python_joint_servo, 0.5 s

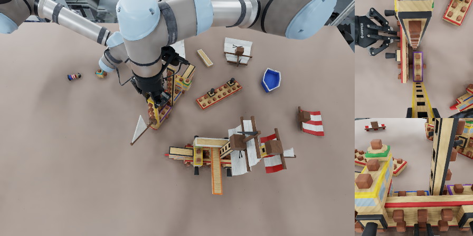R joints 10 -62 78 -16 72 24, 349 -4 22, 46 64 -62, 81 -59 -1, 13. L joints -37 -155 -78 -77 -114 -207, 513 -38 212, 0 0 -100, 59 81 0, 32. Camera 803 7 704, -42 7 -91, 6 100 5
right.servo_j([0.182, -1.083, 1.359, -0.271, 1.258, 0.423])
right.gripper.move(0.013)
left.servo_j([-0.643, -2.708, -1.365, -1.349, -1.995, -3.616])
left.gripper.move(0.032)

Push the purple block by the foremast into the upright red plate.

right.servo_j([0.183, -1.083, 1.359, -0.272, 1.261, 0.424])
right.gripper.move(0.000)
left.servo_j([-0.638, -2.705, -1.367, -1.350, -1.992, -3.618])
left.gripper.move(0.000)
